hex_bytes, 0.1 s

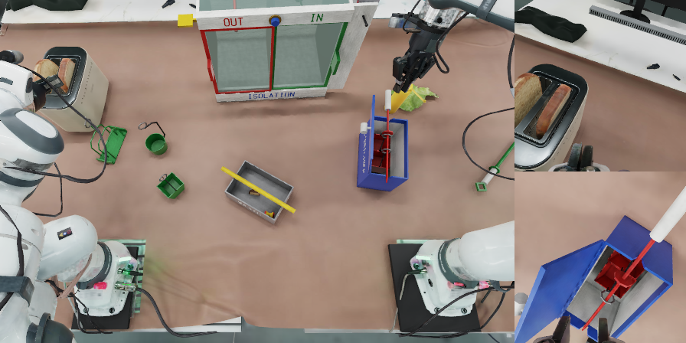R 397 740 508, -15 88 -45, 91 30 29, 22. L -545 671 487, -12 64 76, 93 -20 31, 0. Camera 1037, -1 94 33, 100 1 0

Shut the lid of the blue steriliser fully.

7EB7C18077C780778EBBA7F87568048147EE7ECFEC
